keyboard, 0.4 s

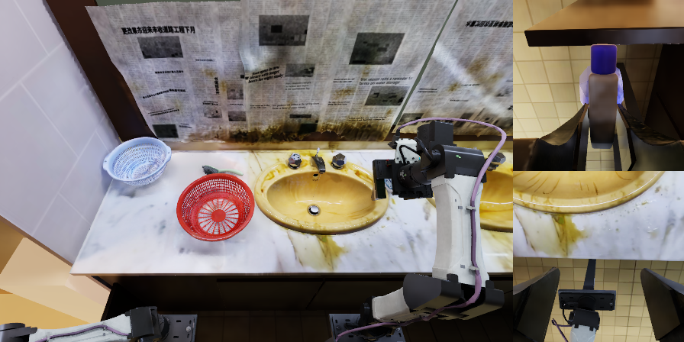R 379 581 407, -2 88 48, 100 1 2, 87. L -537 1083 18, -26 97 0, 1 0 100, 28. Camera 888, 1 76 65, 100 -1 0

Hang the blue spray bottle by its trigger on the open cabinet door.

L> d1 x28
